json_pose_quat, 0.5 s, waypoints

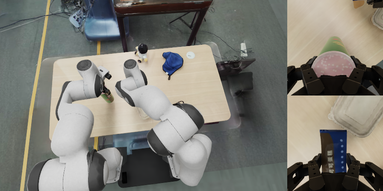R 494 53 116, 0 -2 -100, -81 58 -1, 51. L 428 253 225, -3 -2 -100, -62 -79 4, 66. Camera 77 11 1175, 31 -2 -95, -5 -100 0
{"right": {"position": [0.494, 0.053, 0.116], "rotation": [0.005, 0.458, -0.889, 0.009], "gripper": 0.051}, "left": {"position": [0.428, 0.253, 0.225], "rotation": [0.016, 0.945, -0.327, -0.010], "gripper": 0.066}}

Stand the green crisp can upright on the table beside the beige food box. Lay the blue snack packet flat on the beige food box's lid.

{"right": {"position": [0.412, 0.016, 0.131], "rotation": [0.002, 0.320, -0.947, 0.000]}, "left": {"position": [0.358, 0.204, 0.223], "rotation": [0.001, 0.950, -0.311, 0.000], "gripper": 0.026}}
